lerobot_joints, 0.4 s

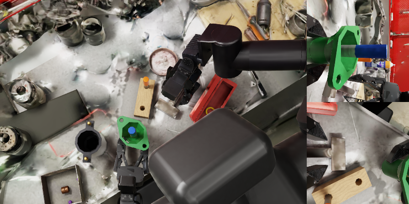R joints -36 -50 70 -106 14 18 65, 304 -124 53, -16 30 -94, 89 46 0, 49. L joints 30 20 -26 -83 0 -34 -1, 258 52 51, 81 -53 -24, -54 -84 0, 50. Camera 99 71 1203, 19 -11 -98, -49 -87 0
{"right_j1.pos": -36.3, "right_j2.pos": -50.2, "right_j3.pos": 69.9, "right_j4.pos": -106.2, "right_j5.pos": 13.5, "right_j6.pos": 18.3, "right_j7.pos": 64.5, "right_grip.pos": 48, "left_j1.pos": 29.6, "left_j2.pos": 20.0, "left_j3.pos": -25.7, "left_j4.pos": -82.6, "left_j5.pos": -0.2, "left_j6.pos": -34.0, "left_j7.pos": -0.6, "left_grip.pos": 48}

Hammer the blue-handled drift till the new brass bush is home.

{"right_j1.pos": -35.4, "right_j2.pos": -48.9, "right_j3.pos": 70.5, "right_j4.pos": -101.8, "right_j5.pos": 13.8, "right_j6.pos": 15.5, "right_j7.pos": 62.0, "right_grip.pos": 48, "left_j1.pos": 29.6, "left_j2.pos": 20.0, "left_j3.pos": -25.7, "left_j4.pos": -82.6, "left_j5.pos": -0.2, "left_j6.pos": -34.0, "left_j7.pos": -0.6, "left_grip.pos": 7}
